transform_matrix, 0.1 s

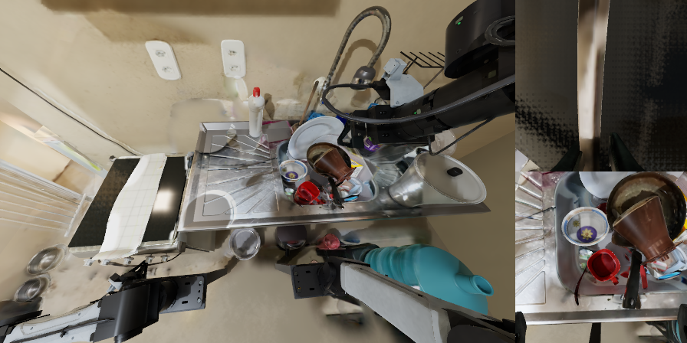R 277 -274 318, 46 1 -89, 0 -100 -1, 98. L 86 528 -324, 83 -2 -56, 56 5 82, 16. Camera 62 -10 550, 52 -7 -85, -8 -100 3
right matrix: 0.887 -0.001 0.461 0.277 -0.006 -1.000 0.010 -0.274 0.461 -0.012 -0.887 0.318; gripper: 0.098
left matrix: -0.012 0.564 0.826 0.086 0.999 0.045 -0.016 0.528 -0.047 0.824 -0.564 -0.324; gripper: 0.016

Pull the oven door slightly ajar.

right matrix: 0.887 -0.001 0.461 0.277 -0.006 -1.000 0.011 -0.274 0.461 -0.012 -0.887 0.318
left matrix: -0.003 0.577 0.816 0.074 1.000 0.016 -0.007 0.532 -0.018 0.816 -0.577 -0.328; gripper: 0.011
